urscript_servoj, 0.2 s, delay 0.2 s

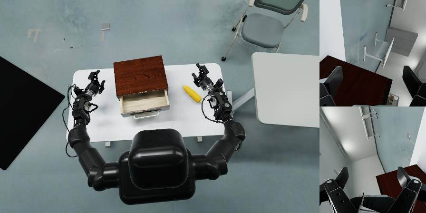R joints 39 -31 38 53 -10 18 8, 592 -295 207, 92 36 -14, -22 18 -96, 87. L joints -48 27 -31 -29 7 -27 0, 625 330 166, 89 -33 -32, 37 10 93, 87. Camera 29 -26 1193, 31 -2 -95, -9 -100 -1
servoj([0.6884, -0.5464, 0.6715, 0.9223, -0.1815, 0.3223, 0.1456]) # right
rq_move(0) # right
servoj([-0.8439, 0.4694, -0.5452, -0.5112, 0.1214, -0.4708, -0.0065]) # left
rq_move(0) # left

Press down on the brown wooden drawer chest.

servoj([0.8007, -0.5785, 0.5325, 0.9070, -0.5416, 0.3942, 0.2680]) # right
servoj([-0.6454, 0.6898, -0.5604, -0.9744, 0.1066, -0.3256, -0.0814]) # left
